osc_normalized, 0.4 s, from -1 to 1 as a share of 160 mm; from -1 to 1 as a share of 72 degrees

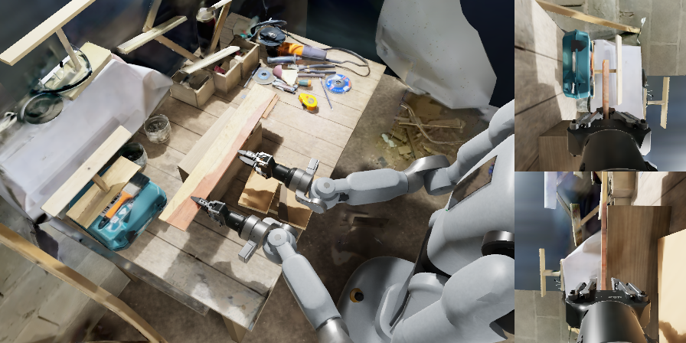R 676 -20 136, 100 -2 0, 0 0 -100, 30. L 720 190 137, 100 -2 0, 0 0 100, 10. Camera 290 566 1130, 26 -47 -84, -88 -47 -1

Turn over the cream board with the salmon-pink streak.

[0.001, 0.001, 0.004, -0.002, -0.001, 0.001, 0.50, -0.093, -0.009, -0.002, 0.000, 0.000, 0.000, 1.00]
